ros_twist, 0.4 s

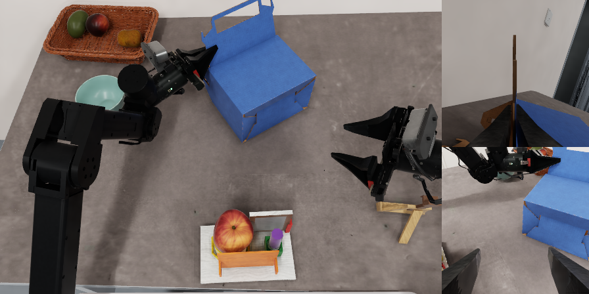R 293 -179 205, 46 80 -38, 87 -50 -1, 59. L 562 52 162, 55 -81 21, -83 -49 27, 3. Camera -1 1 710, 50 5 -87, 0 -100 -5

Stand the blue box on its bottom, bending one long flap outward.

right_twist: {linear: {x: 0.000, y: 0.000, z: 0.000}, angular: {x: 0.00, y: 0.00, z: 0.00}}
right_gripper: {position: 0.060}
left_twist: {linear: {x: -0.047, y: -0.001, z: 0.028}, angular: {x: 0.36, y: -0.59, z: 0.03}}
left_gripper: {position: 0.000}
